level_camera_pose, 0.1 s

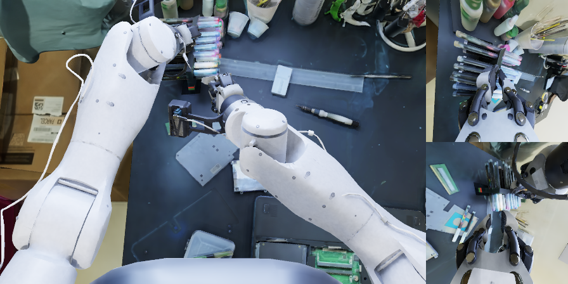R 1 865 379, -34 62 70, -2 -75 66, 21. L -47 879 500, 32 78 54, 86 -48 18, 0. Camera 1017, 0 96 28, 100 0 0
R500716345466562570498425566021 L488720375532578554586452518000

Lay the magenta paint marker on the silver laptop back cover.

R497714349465560572491422561022
